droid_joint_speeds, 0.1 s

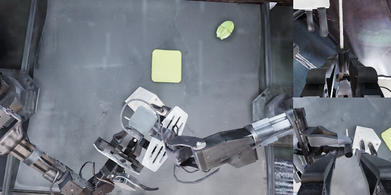R joints 24 4 -3 -31 67 60, -99 -8 246, 28 51 -81, 88 -48 0, 31. L joints -38 30 8 92 97 -90, -88 8 213, 82 -56 11, 39 70 60, 15. Camera -164 -12 973, 20 1 -98, 6 -100 1

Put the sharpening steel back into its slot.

[0.00, 0.00, 0.00, 0.00, 0.00, 0.00, 0.51, 0.00, 0.00, 0.00, 0.00, 0.00, 0.00, 1.00]
